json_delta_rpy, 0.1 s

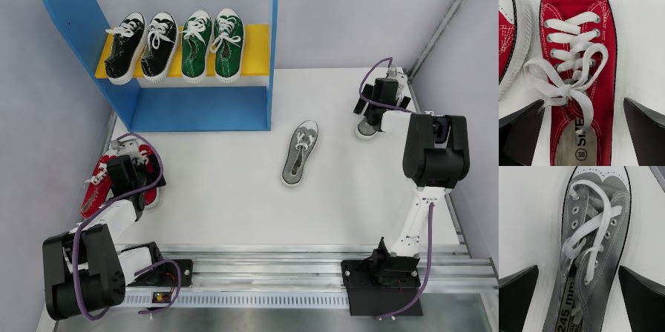R 528 -394 47, 72 -40 -56, -48 -88 2, 86. L 285 380 45, 77 22 -60, 26 -96 -1, 86. Camera -111 24 859, 47 3 -88, 0 -100 -3

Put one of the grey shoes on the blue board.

{"right": {"position": {"x": 0.4, "y": 0.0, "z": 0.3}}, "left": {"grip": 1.00}}
